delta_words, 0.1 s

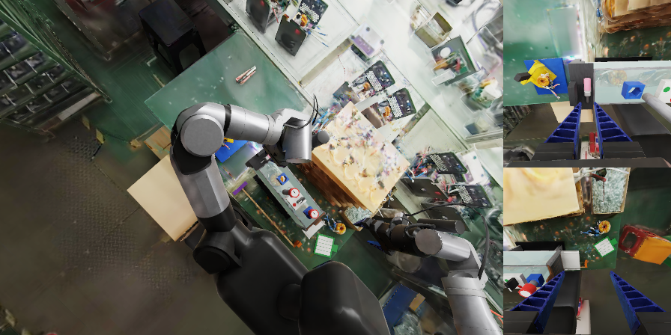R 569 744 -183, -5 100 -4, 63 0 -78, 88. L 192 765 120, 1 100 0, 63 0 -78, 26. Camera 1058, 15 98 10, 99 -16 0

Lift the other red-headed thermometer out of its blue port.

R left 21 up 1 away 9 tipleft 1 close 9 L close 1
